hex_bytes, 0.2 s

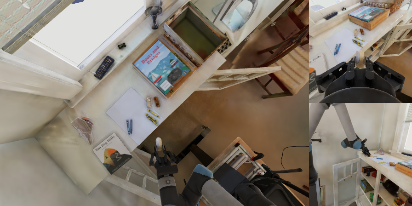R 26 756 -197, -15 70 69, 99 15 7, 30. Camera 1227, 0 100 6, 100 0 0

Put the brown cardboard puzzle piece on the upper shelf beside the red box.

5AD72B89295E7B36AEFFF
